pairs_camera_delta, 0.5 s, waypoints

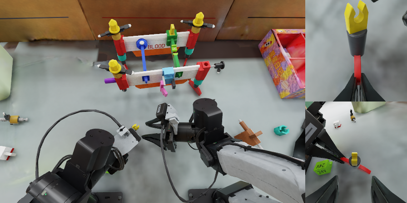R -14 91 473, -95 2 31, 20 -74 64, 45. L -103 126 485, 22 -18 96, 67 74 -2, 7. Camera 553, 0 -43 -90

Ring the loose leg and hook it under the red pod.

R: position x=+33 y=-58 z=-16 rotation rx=-5.1 ry=+12.2 rz=+7.5 grip=+10 | L: position x=+0 y=+0 z=+0 rotation rx=+0.1 ry=+0.0 rz=-0.1 grip=-7
